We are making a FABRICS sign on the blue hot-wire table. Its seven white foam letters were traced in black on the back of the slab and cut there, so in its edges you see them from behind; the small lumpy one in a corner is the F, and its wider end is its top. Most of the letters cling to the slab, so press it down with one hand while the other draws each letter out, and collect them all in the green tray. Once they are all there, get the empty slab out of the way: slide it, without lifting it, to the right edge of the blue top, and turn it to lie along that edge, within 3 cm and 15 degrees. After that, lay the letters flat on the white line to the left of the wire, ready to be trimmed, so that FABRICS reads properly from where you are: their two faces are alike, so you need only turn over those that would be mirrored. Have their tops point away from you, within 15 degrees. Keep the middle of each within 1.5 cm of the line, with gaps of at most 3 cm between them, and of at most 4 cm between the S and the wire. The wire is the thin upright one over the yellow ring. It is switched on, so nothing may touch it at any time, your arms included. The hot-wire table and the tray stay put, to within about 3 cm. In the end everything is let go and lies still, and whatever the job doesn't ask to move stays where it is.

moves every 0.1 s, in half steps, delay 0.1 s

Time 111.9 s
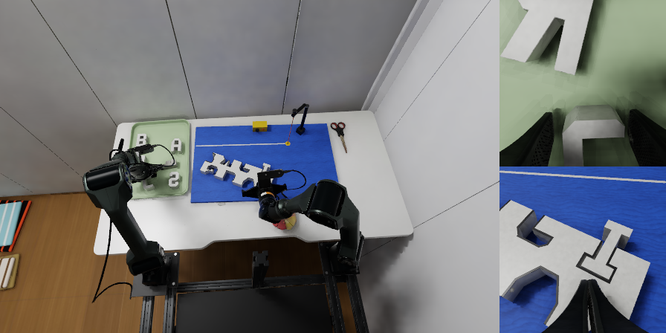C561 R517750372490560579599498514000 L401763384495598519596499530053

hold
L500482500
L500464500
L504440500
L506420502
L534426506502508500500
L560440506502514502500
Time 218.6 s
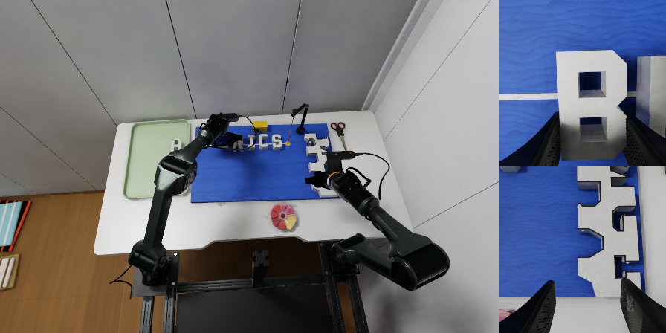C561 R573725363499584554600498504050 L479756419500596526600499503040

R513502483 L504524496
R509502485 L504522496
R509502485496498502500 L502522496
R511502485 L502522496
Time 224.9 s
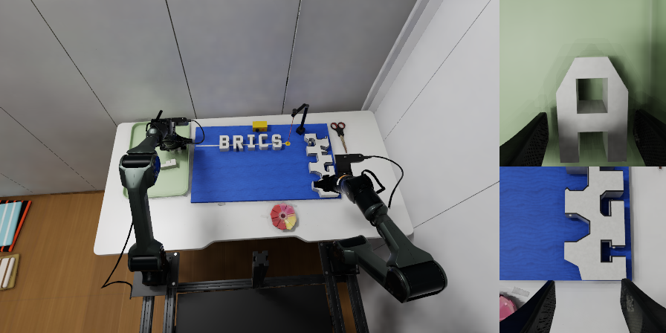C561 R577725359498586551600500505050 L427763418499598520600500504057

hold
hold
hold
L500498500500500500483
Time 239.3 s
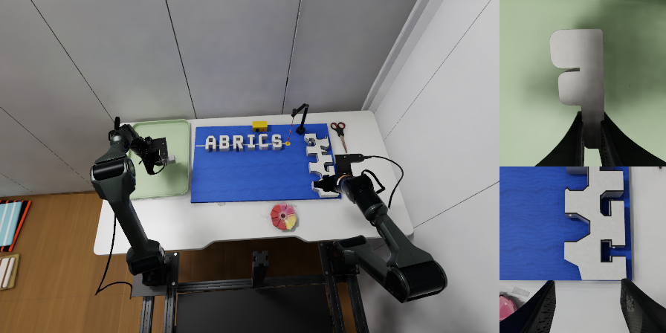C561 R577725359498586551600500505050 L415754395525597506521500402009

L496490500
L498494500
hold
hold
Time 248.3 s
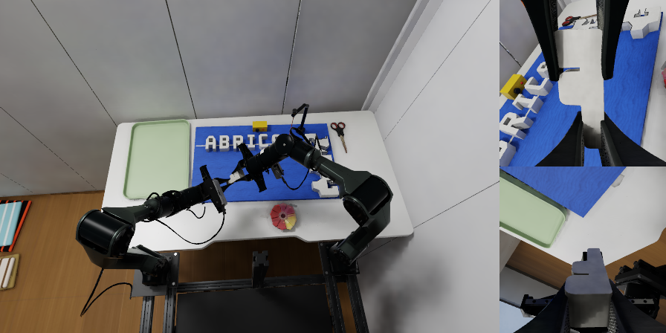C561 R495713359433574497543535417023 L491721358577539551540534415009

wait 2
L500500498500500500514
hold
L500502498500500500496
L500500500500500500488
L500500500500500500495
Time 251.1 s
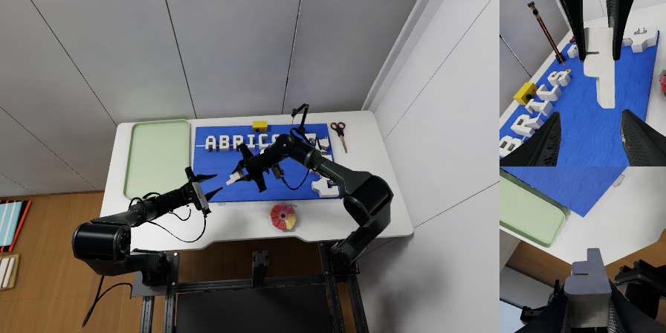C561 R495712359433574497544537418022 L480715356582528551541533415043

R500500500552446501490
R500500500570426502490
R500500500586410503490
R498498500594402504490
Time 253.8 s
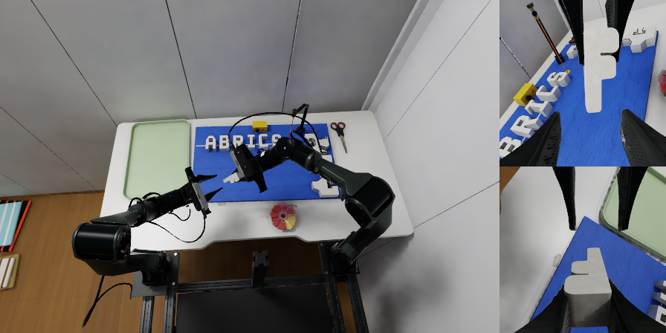C561 R495713358432573495456465583022 L480715355582527550541533415043

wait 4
L512504505502498500500
L523506511504496502500
L527508516504494502500
L523508521502494502500
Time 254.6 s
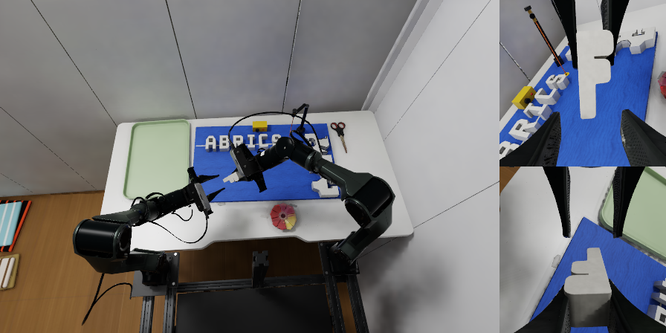C561 R495713358432573495457465583022 L483716356582527550541535416043

L519506521
L517504521
L515502521
L511500519
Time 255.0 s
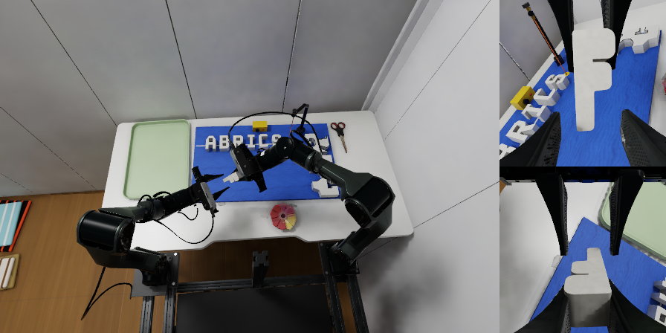C561 R495713358432573495457465583022 L486718357581527551541535416043

L511500517
L513500517
L511498515502496500493
L505498512502496500493
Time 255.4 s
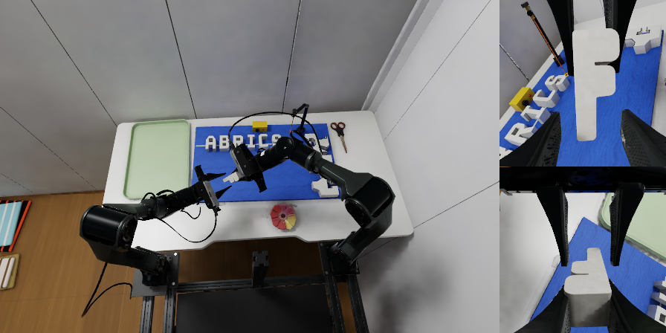C561 R495713358432573495457465583022 L488718359581527551541535416040

L501496510
L502496508
L502496508
L502496508
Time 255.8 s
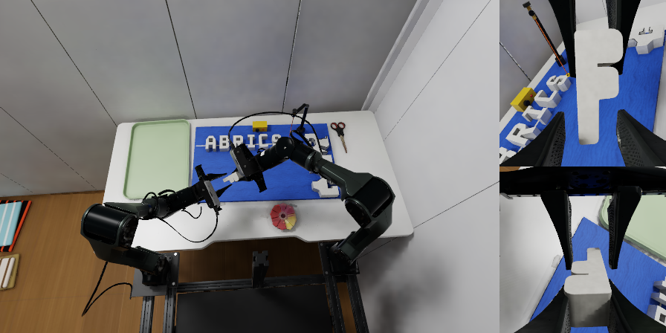C561 R495713358432573495457465583022 L488718359581527552542535416037

L502498506500498500492
L502498504500500500491
L500500502500500500495
hold
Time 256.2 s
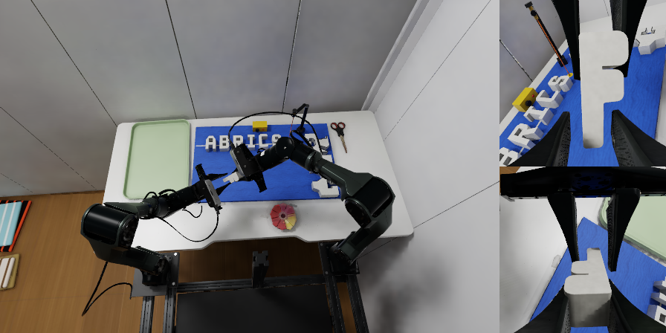C561 R495713358432573495457465583022 L488718360581527553543535417028

hold
hold
L500500500500500500484
L500500500500500500484
L500500500500500500492
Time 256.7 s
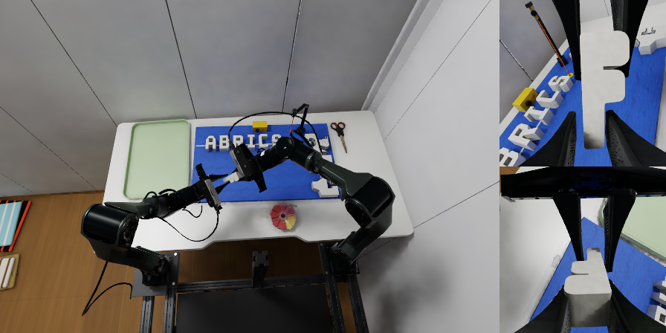C561 R495713358432573495457465583022 L488718360581527553543535417014

hold
hold
hold
L500500500500500500487
L500500500500500500487
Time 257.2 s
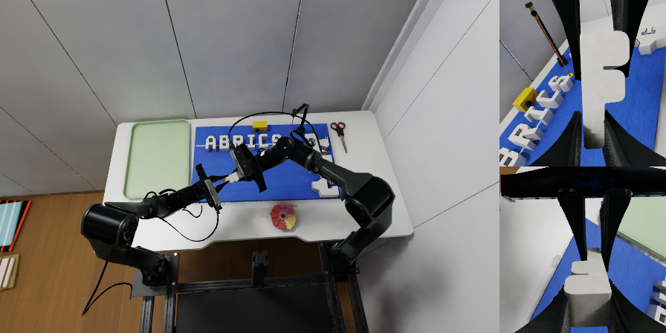C561 R495713358432573495457465583022 L488718360581527553543535417009

L500500500500500500492
L500500500500500500492
L500500500500500500492
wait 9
R500500500500500500529
R500500500500500500529
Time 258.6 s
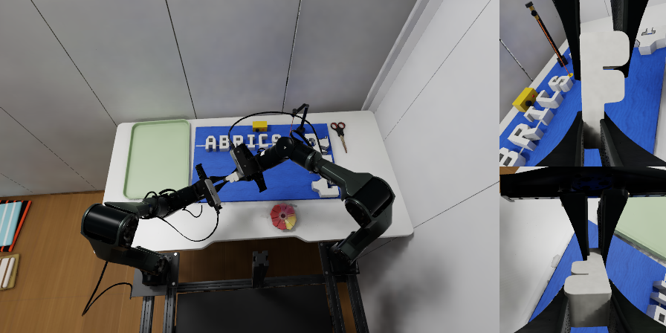C561 R495713358432573495457465583029 L488718360581527553543535417009

R514488501500500500521
R526476502
R542464502500504500500 L490498493
R552460503500508500500 L481496489
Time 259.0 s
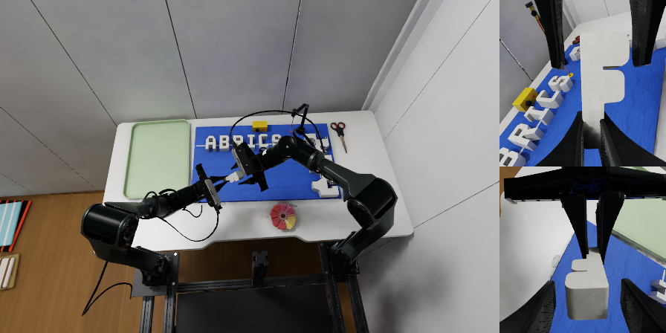C561 R497709358431572496458465584050 L488718360581527553543535417009

R558478505496522500500 L472496492498494504492
R558502503490534497500 L466492496496490508492
R564522502486544497500 L467500516491482512492
R568526510488550497500 L466510532489476513492
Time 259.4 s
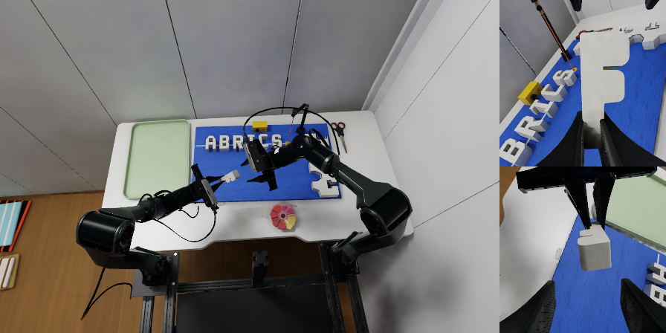C561 R506706357430571502471469590050 L483718360577531556545535418009

R571524514490552499500 L467516546485472513492
R575524514492554500500 L465512558485468511492
R577524515492554500500 L464512562481466509492
R577526513490552499500 L464516562479464509492
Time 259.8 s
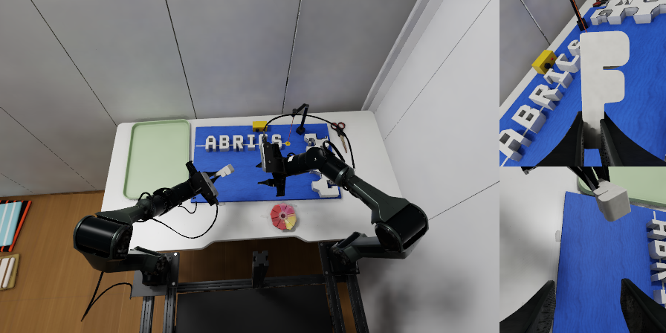C561 R517709357433572518499475597050 L478721368564542564555533423009

R579524515490552499500 L464522562477464509492
R579524513490552499500 L464526562475464509492
R579524513492552500500 L464528562474464506492
R580526511492552500500 L464528560472464506492
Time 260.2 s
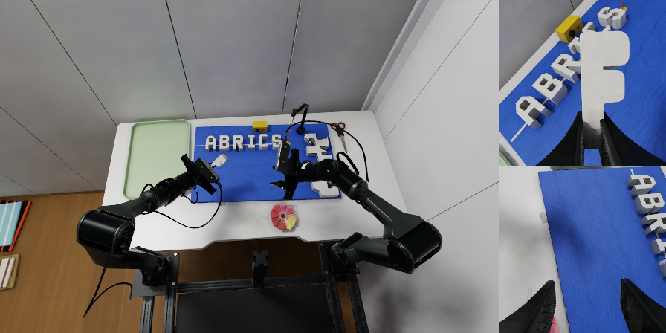C561 R529712357439573531526482595050 L472725379548554569567528432009

R580526511490552499500 L464530560472462504492
R582524511490552497500 L464532560472462504492
R582524511490552497500 L466534558472460502492
R582524511492554498500 L466532558472460502492
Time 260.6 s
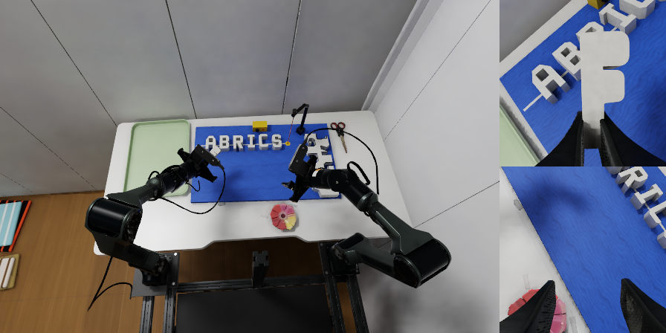C561 R541715357450576541552489585050 L466730389531566568579522443009

R582524511492552500500 L467534556470460500492
R582522511492552500500 L467534556470460500492
R582522511492550498500 L465536556470460498492
R580522507490552499500 L463536556470458496492
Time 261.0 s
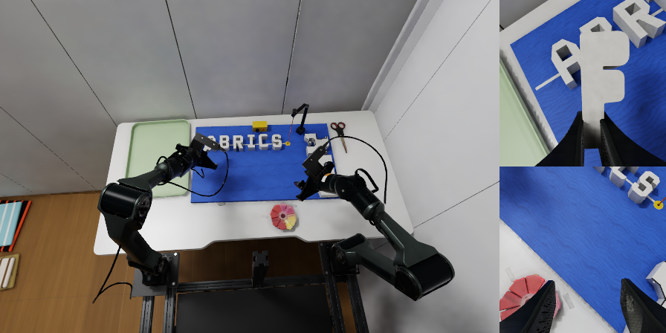C561 R552718358462578550575494566050 L461736398516577562589515458009

R582524505490552497500 L461538556470458494492
R582526501488550497500 L461538556470456494492
R580526501488550497500 L463536552472458494492
R578526499486548497500 L465536548472458492492
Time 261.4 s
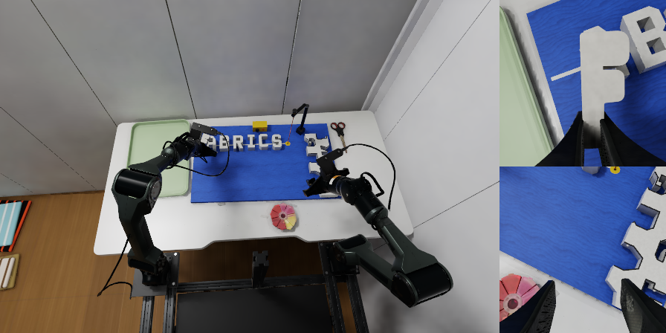C561 R564721359477581554591498542050 L456743408505586551597508477009

R572524500486550497500 L468532540473460490492
R566522500486550497500 L472532534473460488492
R552520499488544497500 L481534523479470491492
R542516500490536497500 L487538513484478493492
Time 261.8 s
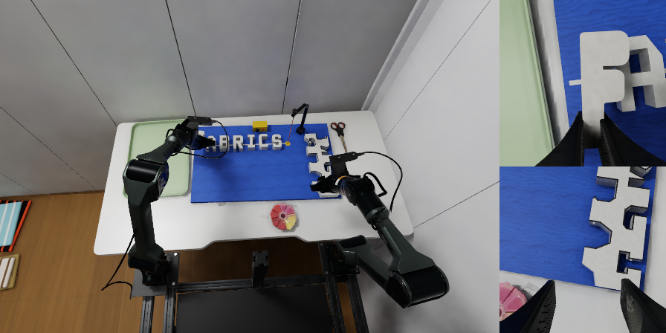C561 R574723359491584553599501515050 L452749415499592538600502497009

R528510502494522498500 L492526504490488495492
R516506503496510496500 L494524502496492498492
R510502505 L496520502
R508502504 L498518504
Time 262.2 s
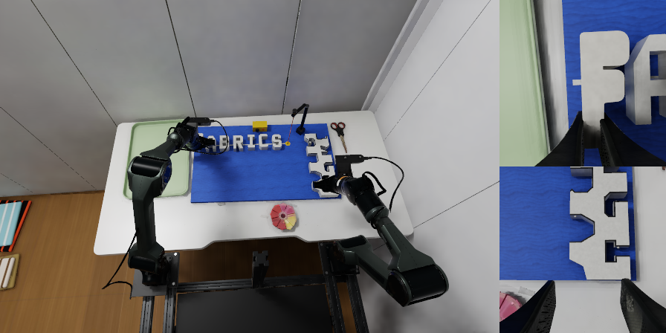C561 R576724358496585552600502504050 L451755415499594534600501502009

R506502504 L498518506
R506504504 L496510504
R504502504 L496512502
R502500504 L496512502
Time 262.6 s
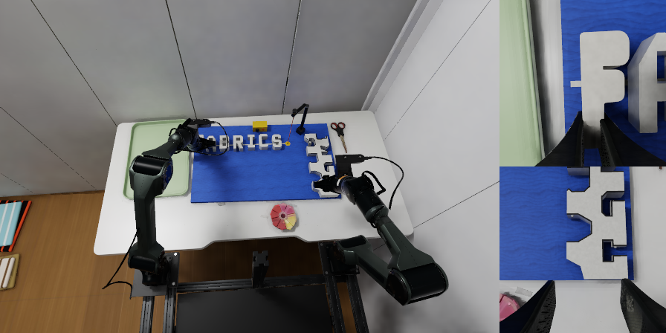C561 R577724358497586551600500505050 L452758415499594534600500503009

R502500502 L496514502
L496512502
L496508502
L496504502
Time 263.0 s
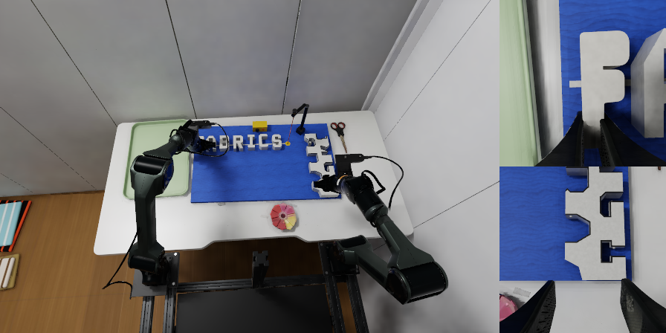C561 R577724359498586551600500505050 L452760415499594534600500503009

L496502502
L496500502
L494500502502500500507
L494500502
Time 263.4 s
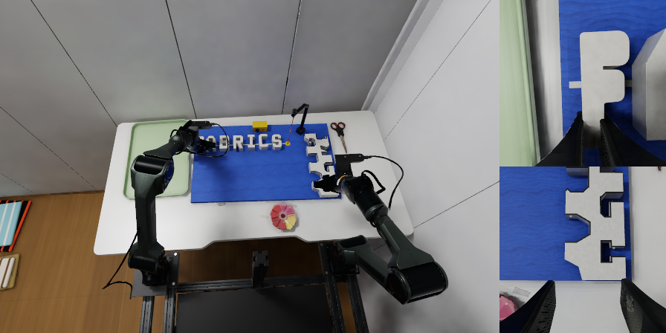C561 R577724359498586551600499505050 L452760415499594534600500503009

L496498502
L496498502
hold
L498498500500500500514
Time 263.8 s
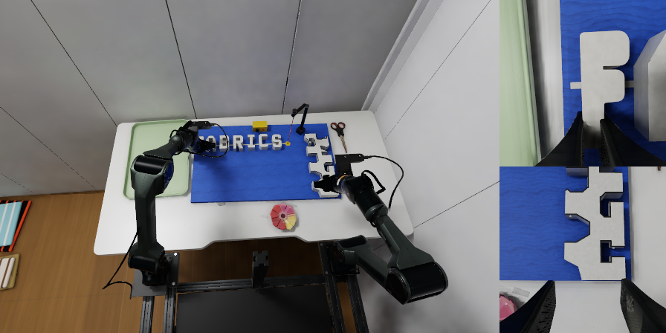C561 R577724359498586551600499505050 L451760415499594535600500503009

L498498500500500500509
hold
hold
hold
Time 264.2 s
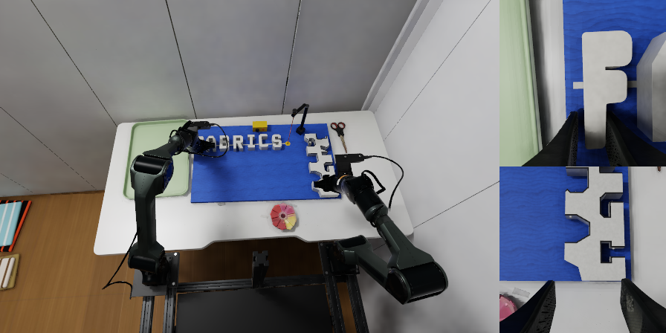C561 R577724359498586551600499505050 L451760415499594535600500503018

hold
L502480500
L502462500
L498438496
L496420494
L483422479504500500509
L472434462506498500509
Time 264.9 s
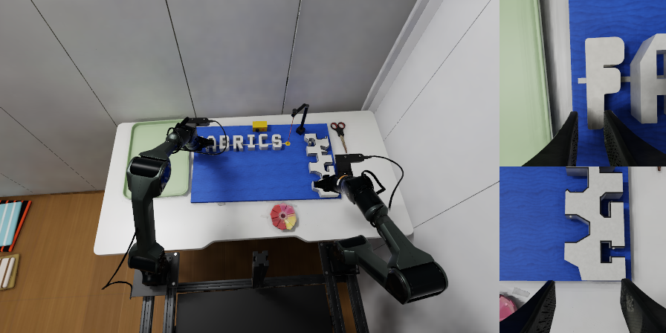C561 R577724359498586551600499505050 L450750414499593536600501502022

L459448445506498498519
L453458441508498498515
L461462454508500500507
L463460454510498499515
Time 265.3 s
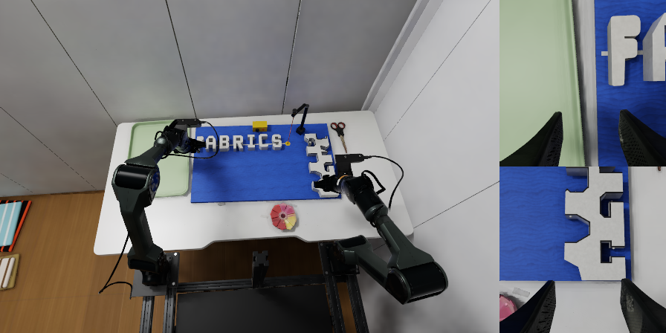C561 R577724359498586551600499505050 L442743404498592538600501503040

L461458452510498499514
L459458449508500498507
L457458447508500498515
L459458447508500498515
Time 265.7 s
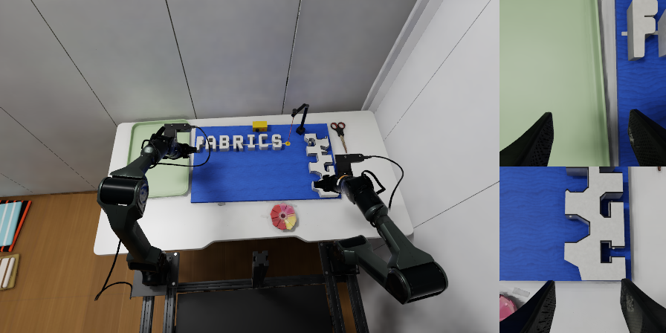C561 R577724359498586551600499505050 L435736396497591542600502503061

L461460450508498498508
L478472471506498498500
L481478477506498496500
L483480477506498496500
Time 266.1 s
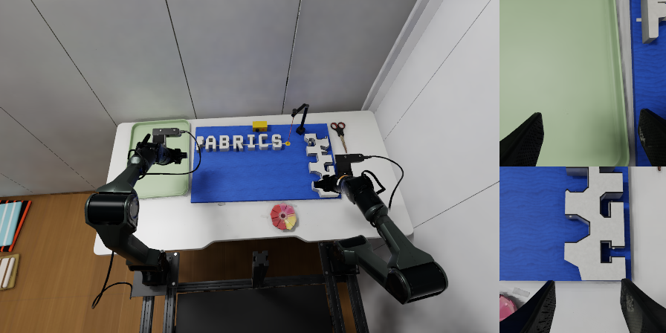C561 R577724359498586551600499505050 L429732389497590544600502504068

L481480475506500498500
L485480479506500498500
L489482485506500498500
L494488492
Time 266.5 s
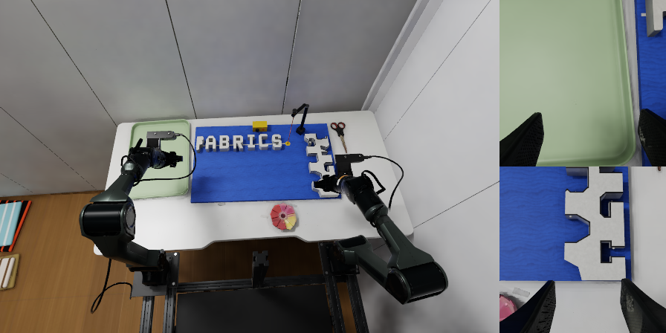C561 R577724359498586551600499505050 L426729384497589546600502503068

L496490494
L496490494
L494488492504498496500
L493488490504498498500
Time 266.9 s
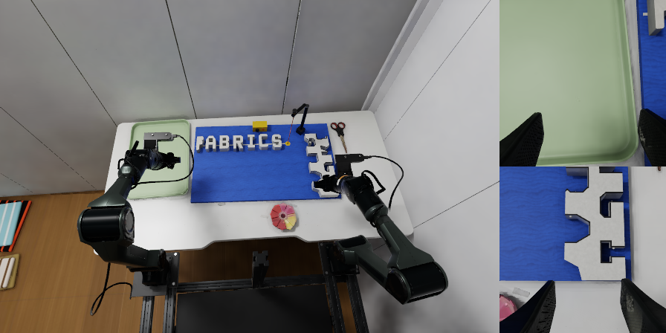C561 R577724359498586551600499505050 L425728383497588547600501503068

L495490490
L498492496
L500494500
L502496500
